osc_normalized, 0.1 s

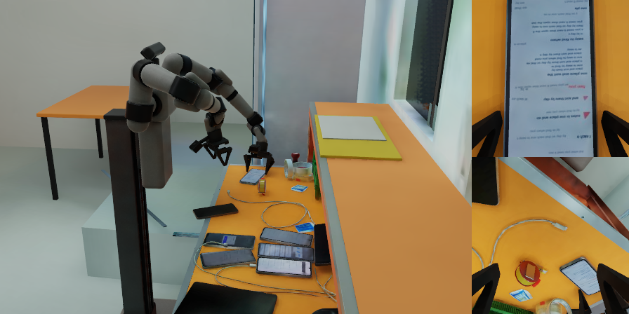R 239 12 166, 15 10 -98, -58 81 0, 88. L 375 278 18, -15 -48 -87, -96 28 1, 89. Camera 482 -1755 828, -9 93 -34, 100 10 0

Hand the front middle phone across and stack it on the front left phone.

[0.000, 0.000, 0.000, 0.000, 0.000, 0.000, -0.99, -0.006, -0.022, 0.070, -0.006, 0.000, -0.012, -1.00]
